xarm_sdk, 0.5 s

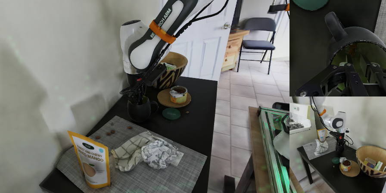R 594 12 81, -2 -1 -100, 8 100 -1, 21. Camera 296 565 531, 36 -75 -55, -91 -41 -4
arm.set_servo_cartesian([594.4, 12.2, 81.2, -179.3, -0.8, 175.5])
arm.set_gripper_position(197)

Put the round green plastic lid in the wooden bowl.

arm.set_servo_cartesian([584.4, 6.4, 124.0, -179.0, -0.5, 176.0])
arm.set_gripper_position(207)
